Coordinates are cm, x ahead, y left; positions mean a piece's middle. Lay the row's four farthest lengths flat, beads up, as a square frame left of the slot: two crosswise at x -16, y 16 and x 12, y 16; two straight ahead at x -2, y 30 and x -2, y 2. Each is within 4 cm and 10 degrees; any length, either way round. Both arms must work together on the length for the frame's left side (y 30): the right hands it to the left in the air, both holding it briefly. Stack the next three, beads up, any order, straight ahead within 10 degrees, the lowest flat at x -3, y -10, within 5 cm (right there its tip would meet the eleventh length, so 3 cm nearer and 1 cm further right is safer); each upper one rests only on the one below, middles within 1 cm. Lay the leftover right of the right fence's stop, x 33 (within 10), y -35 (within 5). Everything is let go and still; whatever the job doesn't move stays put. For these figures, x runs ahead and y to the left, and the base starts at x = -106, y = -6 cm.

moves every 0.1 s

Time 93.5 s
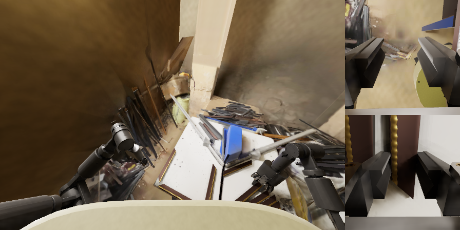C537 R626686319501600499453502588028e637628257 L450667346507599516591501457038e405622291 E500537

R500486501
R500486501
R500486500e509493505
R500487500e509492505
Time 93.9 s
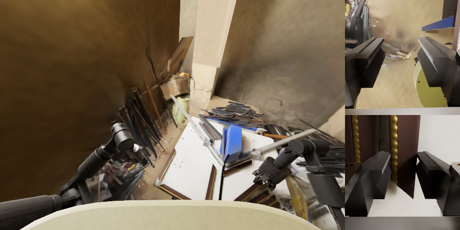C537 R626680319500600499453501588028e639626260 L450667346507599516591501457038e405622291 E500537

R501487500
R500486501
R500485501
R500486501
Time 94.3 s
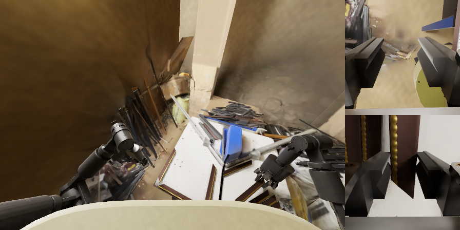C537 R625674319500600499453502588028e640624263 L450667346507599516591501457038e405622291 E500537

R500486501
R501487501
R501493500e508493502
R500498500e507495499
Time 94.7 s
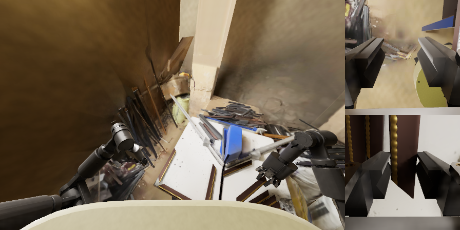C537 R626670319500600499453501588028e642622265 L450667346507599516591501457038e405622291 E500537

hold
hold
hold
R497500502500501501490e499500501
R489502506500502503490e497500505
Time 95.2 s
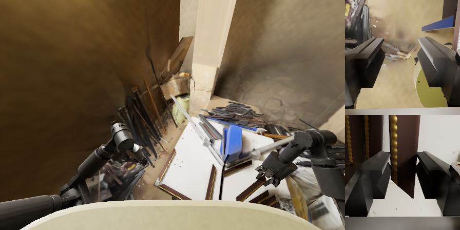C537 R625670320500600499454501589028e642621265 L450667346507599516591501457038e405622291 E500537

R477504511500504505490e493500510
R466505516499506507490e490499515
R455506521498508508490e486497521
R447505523497509509490e484495525
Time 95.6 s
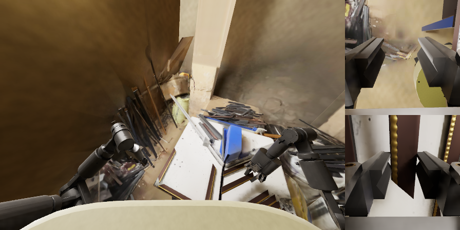C537 R609672327489599497464499593028e638620272 L450667346507599516591501457038e405622291 E500537

R442504523496509509490e482493527
R438503523495510508490e480490530
R436501522494511506490e479486532
R437500521494512503490e478483534
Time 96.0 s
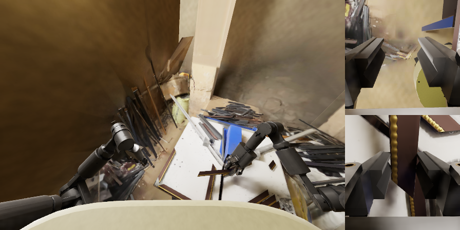C537 R583674337478597492482504598028e629615285 L450667346507599516591501457038e405622291 E500537

R442500519494512501490e478479533
R449501517495513499490e478476532
R458501517496514495490e479473530
R466501518497514493490e479470530
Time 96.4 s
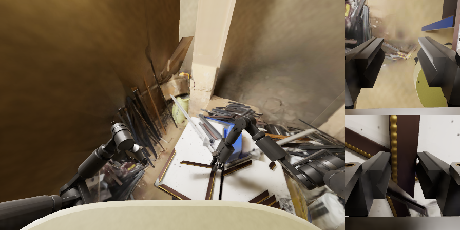C537 R563675344480597489504512599028e620605298 L450667346506599516591501457038e405622291 E500537

R477501520499515492490e480469527
R487502522500516491490e482470523
R495500524502515491490e483470520
R501498525504514491490e486471517
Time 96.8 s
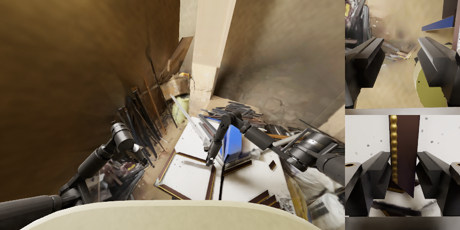C537 R558676353491599493530509595028e613593307 L450667346507599516591501457038e405622291 E500537

R505497524504513491490e487475513
R507496522504511493490e489479510
R506496518504507495490e494484507
R504497511503504497490e496491504
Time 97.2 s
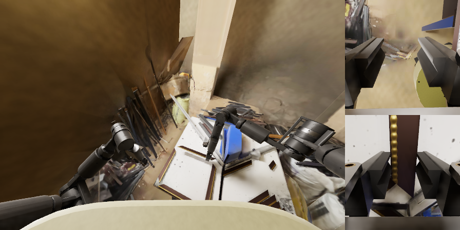C537 R561675361499600499543501590028e610585311 L450667346507599516591501457038e405622291 E500537

R501498504e499497501
hold
hold
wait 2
R500506500
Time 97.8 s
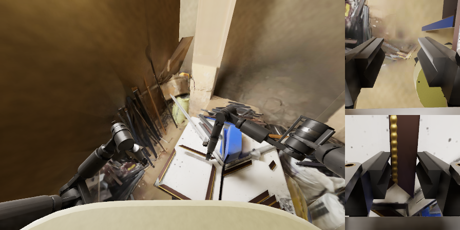C537 R561675362500600500544500590028e609585311 L450667346507599516591501457038e405622291 E500537

R500513500
R500515499
R500514499
R500513500
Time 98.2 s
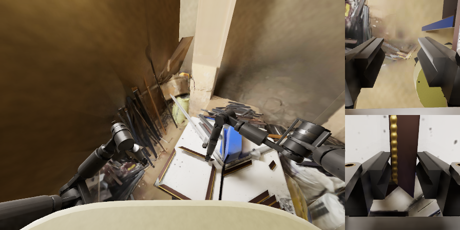C537 R561680362500600500545500590028e609587310 L450667346507599516591501457038e405622291 E500537

R500512500
R500511500
R500510500
R500507499
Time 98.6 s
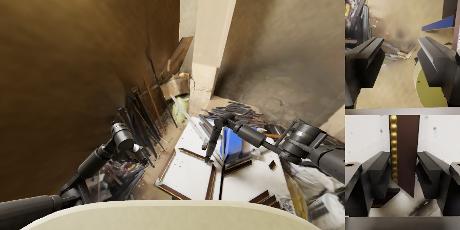C537 R561685362500600500545500590028e608589310 L450667346507599516591501457038e405622291 E500537

R500506499
R500506500
R500504500499500500514
R500501500499500500511
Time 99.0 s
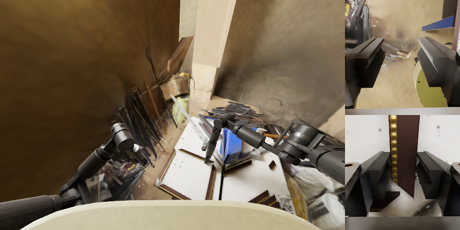C537 R561687362500600500545500590032e607590310 L450667346507599516591501457038e405622291 E500537

R499499500500500500509
hold
R500494500
R500488500
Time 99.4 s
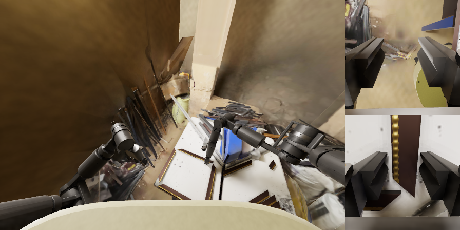C537 R561686361500600499544500590036e607589310 L450667346507599516591501457038e405622291 E500537

R499486500
R499486500
R500487500
R500493501
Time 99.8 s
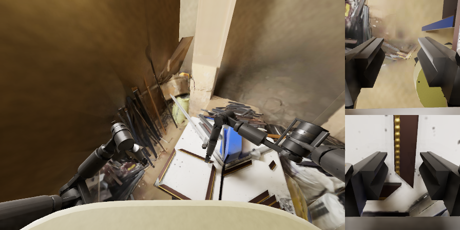C537 R561681361500600500544500590036e608587310 L450667346507599516591501457038e405622291 E500537

hold
hold
hold
R500498500501498500500e504498500
R500493500503493500500e512493500
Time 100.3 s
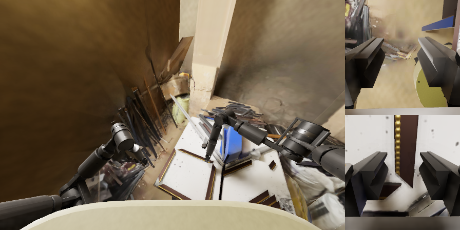C537 R560679362500600501542499591036e610586311 L450667346507599516591501457038e405622291 E500537

R502489497505487500500e521485500
R504490487505483500500e529479500
R508493472502481500500e533475498
R513498458499481499500e532474496
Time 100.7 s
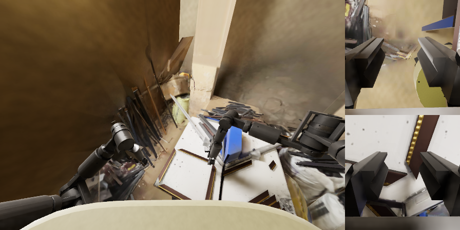C537 R562676353499600505517495598036e620578310 L450667346506599516591501457038e405622291 E500537

R517502451497484499500e529476495
R518503455495488499500e523480495
R513502470496493499500e513488496
R504500488e505496499
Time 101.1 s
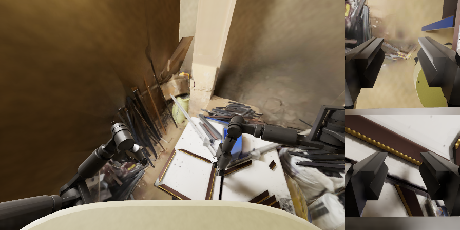C537 R568677337500600500502500600036e629571308 L450667346506599516591501457038e405622291 E500537

R501500498
hold
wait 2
R505501500e504500498
R519503498500498500500e515500492
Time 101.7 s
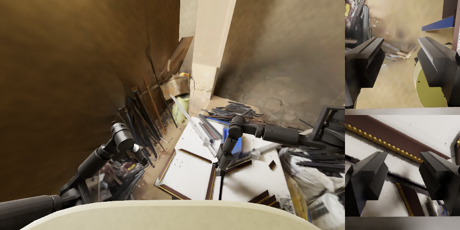C537 R570677337499600500501500600036e632570307 L450667346506599516591501458038e405622291 E500537

R537505495499495500500e530500484
R553506491499493501500e542500475
R565506486500492501500e551498465
R572506480500490500500e553496457
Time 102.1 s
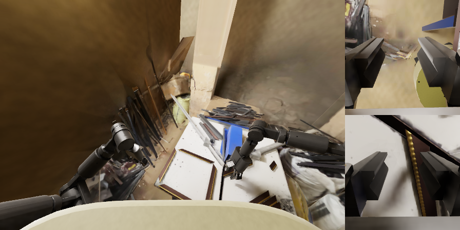C537 R593679332499600499488501599036e649569295 L450667346507599516591501457038e405622291 E500537

R574505473500490500500e551493450
R571502468500491500500e546491445
R566500465500491500500e540489443
R556498466500492499500e531488447
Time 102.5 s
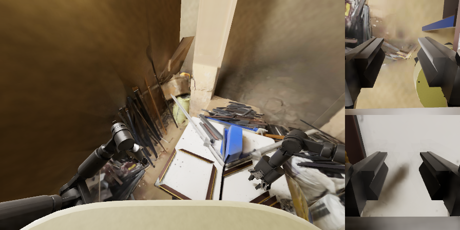C537 R622680318499600499472501596036e667566273 L450667346507599516590501457038e405622291 E500537

R547496468501493499500e523488452
R534497474501495499500e516490462
R520498484500498500500e508494477
R508499494e503498491
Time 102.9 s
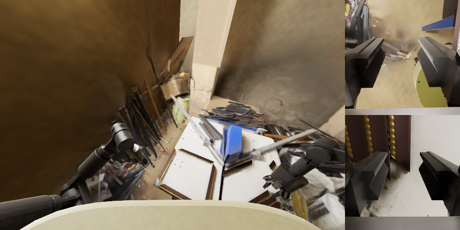C537 R634679309500600500466500594036e673562259 L451667346507599516590501457038e405622291 E500537

R502500499
hold
hold
hold
R504503504500499499482
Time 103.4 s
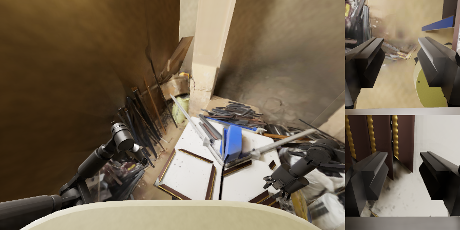C537 R635679309500600499465500594034e673562259 L450667346507599516590501457038e405622291 E500537

R507506507500499499482
R508507508500499500487
R508507509
R508507509
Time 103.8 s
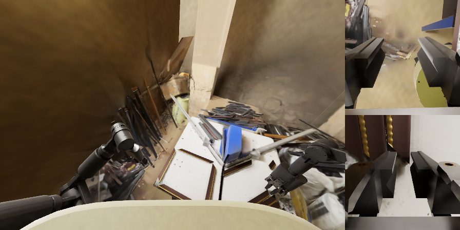C537 R638682313500600500464501593016e672563261 L450667346507599516590501457038e405622291 E500537

R508507508
R505505505
R502505502
R501506500
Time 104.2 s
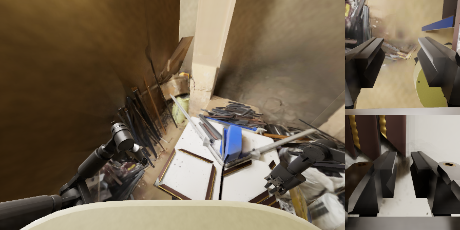C537 R640684315500600500464500593016e672564262 L450667346507599516590501457038e405622291 E500537

R501507499
R501507499
R497504504500497500500
R493501509500494500500
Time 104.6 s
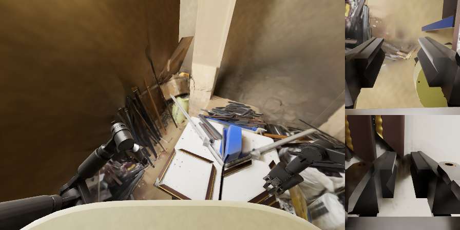C537 R639686316500600500461500592016e671566264 L450667346507599516590501457038e405622291 E500537

R490499511500494500500
R490499511500495500500
R491499511501495500500
R493500508500496500500
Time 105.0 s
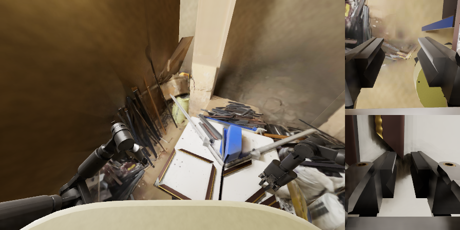C537 R636686320500600500454500589016e670567267 L450667346507599516590501457038e405622291 E500537

R495500498500498500513
R496500490500499500513
R497501488500500500520
R497501489500500500513
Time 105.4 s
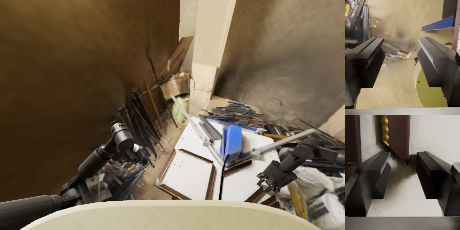C537 R634686317500600500453500588032e670567267 L450667346507599516590501457038e405622291 E500537

R493501491500500500509
R490501493
R488501493
R488501493
